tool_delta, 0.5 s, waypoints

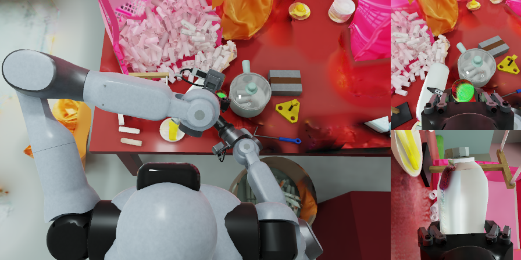R 14 1112 564, -63 0 77, 0 -100 1, 79. L 87 898 456, 25 81 53, 90 0 -43, 42. Camera 1208, 1 93 36, 100 -1 0

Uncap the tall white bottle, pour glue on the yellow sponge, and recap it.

R501508502498500501460 L500500500500500500458
